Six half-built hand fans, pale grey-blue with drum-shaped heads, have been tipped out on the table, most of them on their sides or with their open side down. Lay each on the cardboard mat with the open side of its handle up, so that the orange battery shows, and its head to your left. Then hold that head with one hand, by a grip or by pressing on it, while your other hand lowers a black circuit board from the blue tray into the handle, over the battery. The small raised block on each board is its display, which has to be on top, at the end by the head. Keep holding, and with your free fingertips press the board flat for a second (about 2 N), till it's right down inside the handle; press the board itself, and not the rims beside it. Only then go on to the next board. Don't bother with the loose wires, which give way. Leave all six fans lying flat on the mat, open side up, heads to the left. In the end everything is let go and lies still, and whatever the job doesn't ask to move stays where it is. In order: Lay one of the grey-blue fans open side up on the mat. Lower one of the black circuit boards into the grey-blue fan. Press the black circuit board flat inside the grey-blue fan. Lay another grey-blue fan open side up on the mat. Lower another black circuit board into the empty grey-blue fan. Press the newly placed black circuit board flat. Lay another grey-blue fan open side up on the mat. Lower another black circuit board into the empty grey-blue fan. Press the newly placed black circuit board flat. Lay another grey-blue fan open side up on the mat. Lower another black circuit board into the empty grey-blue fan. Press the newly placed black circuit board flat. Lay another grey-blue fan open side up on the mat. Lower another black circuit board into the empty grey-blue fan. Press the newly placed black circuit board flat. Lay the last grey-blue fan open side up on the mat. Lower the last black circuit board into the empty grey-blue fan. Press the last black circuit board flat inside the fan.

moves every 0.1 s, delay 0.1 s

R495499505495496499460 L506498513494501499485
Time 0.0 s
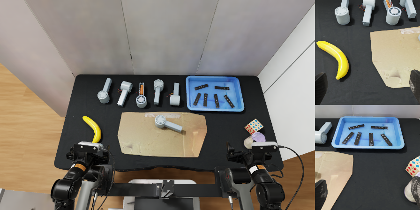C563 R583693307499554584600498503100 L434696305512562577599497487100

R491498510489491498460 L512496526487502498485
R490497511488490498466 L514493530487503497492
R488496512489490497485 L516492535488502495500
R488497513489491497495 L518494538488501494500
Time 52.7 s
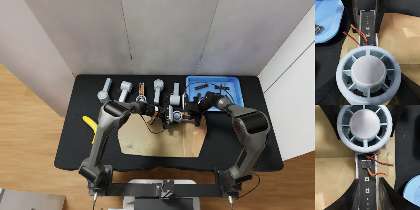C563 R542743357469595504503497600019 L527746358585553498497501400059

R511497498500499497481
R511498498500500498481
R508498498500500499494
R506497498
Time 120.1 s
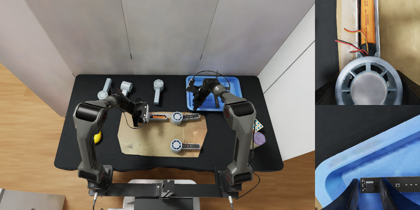C563 R554751383486599506542500591023 L482747359551586499496501400059

L501502499
L501501499
L501501499
L501502499
L501502499
L501502499
R500500500500501500483 L501502499
R500500500500501500483 L501502499
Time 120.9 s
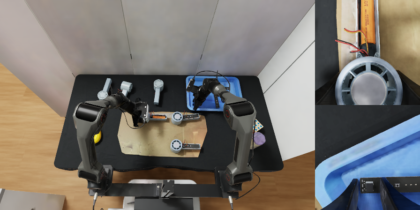C563 R554751383485599507542500591019 L482747359551586499496501400059

R500500500500501500493 L501502499
L501502499
L501502499
L501502499
R500498500 L501502499
R500495500 L501502499
R500488500500502500500 L501502499
R500481500500504500500
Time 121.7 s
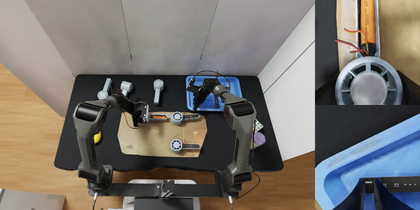C563 R554751383485599507543500590008 L482747359551586499496501400059

R501477502500510500500 L501502499
R501476504501516499500 L501502499
R501478507502520499500 L501502499
R501479508502523499500 L501502499
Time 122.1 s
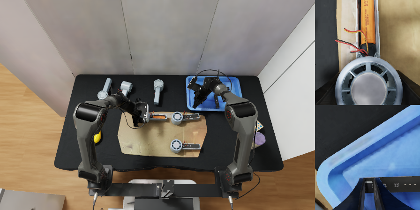C563 R554748383486599507552501585008 L482747359551586499496501400059

R499482507502523500500 L501502499
R498483507502523500500 L501502499
R498485506501523500500 L501501499
R498486506501524500500 L501502499
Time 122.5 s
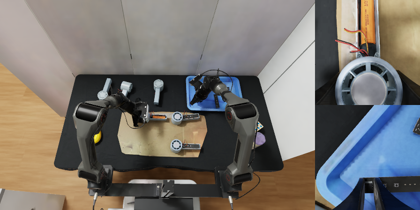C563 R555744384490599511573500568008 L482747359551586499496501400059

R498487506501524500500 L501502499
R498488506502524500500 L501502499
R498489506502523500500 L500502499
R498491506502523501500 L501502499
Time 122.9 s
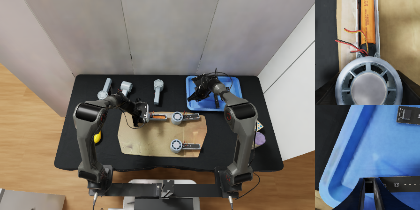C563 R556743385495599512591500541008 L482747359551586499496501400059

R498492507502524501500 L501502499
R498494507502524501500 L501502499
R497497507502524500500 L501502499
R497500506501523500500 L501502499
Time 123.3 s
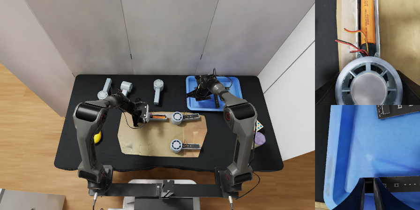C563 R556743386498599514599500514008 L482747359551586499496501400059

R497504506501523500500 L501502499
R498506506500523500500 L501502499
R498509506501522500500 L501502499
R498510506501520499500 L501502499
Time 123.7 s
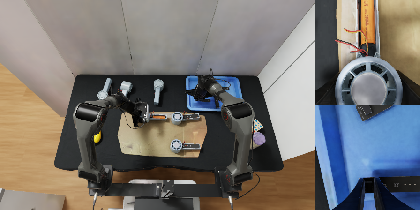C563 R556745387502599514599500486008 L482747359551586499496501400059

R497513505501513499500 L501502499
R497514506502507499500 L501502499
R496510506 L501502499
R496506505 L501502499
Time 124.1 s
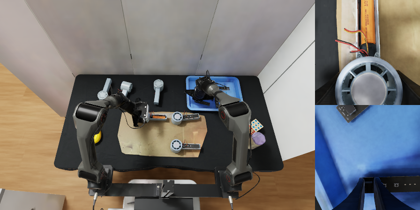C563 R556750387505599513595499470008 L482747359551586499496501400059

R497503503 L501502499
R497501502 L501502499
R497500501 L501502499
R498500501 L501502499
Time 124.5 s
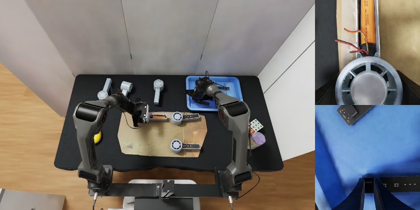C563 R556751388505599514595499470008 L482747359551586499496501400059

R498500501 L501502499
R498500501 L501502499
R498500501500498500516 L501502499
R498500501500499500516 L501502499
R499500501500499500510 L501502499
L501502499
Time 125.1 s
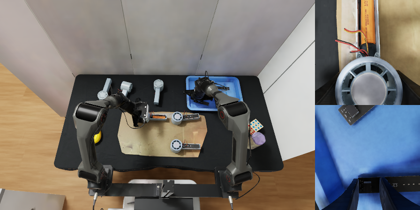C563 R556751388506599514596499471022 L482747359551586499496501400059

L501502499
L501502499
L501502499
L501502499
R500494499 L501502499
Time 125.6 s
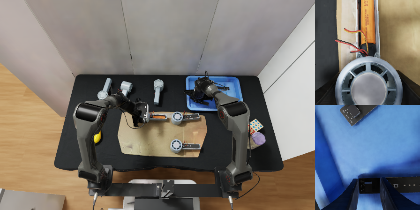C563 R555751388506599515596499472023 L482747359551586499496501400059

R500489499 L501502499
R500478498 L501502499
R499466497 L501502499
R500462497500495502508 L501502499
R500463497501491503508 L501502499
R502472497501484504500 L501502499
